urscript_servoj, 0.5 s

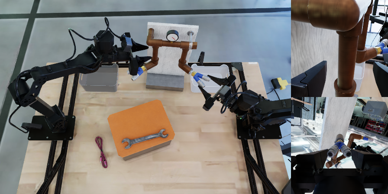R joints -2 40 9 32 40 -15, 131 -211 233, 70 72 1, -69 68 -25, 58. L joints 37 86 63 13 23 4, 224 34 319, 22 -96 -17, -97 -23 0, 48. Camera -316 40 1032, 43 0 -90, 0 -100 -1
servoj([-0.0409, 0.6922, 0.1529, 0.5529, 0.7021, -0.2633]) # right
rq_move(69) # right
servoj([0.6452, 1.4971, 1.1026, 0.2200, 0.3959, 0.0640]) # left
rq_move(101) # left

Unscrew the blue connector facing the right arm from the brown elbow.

servoj([-0.0195, 0.7017, 0.1459, 0.5680, 0.7279, -1.3983]) # right
rq_move(201) # right
rq_move(98) # left
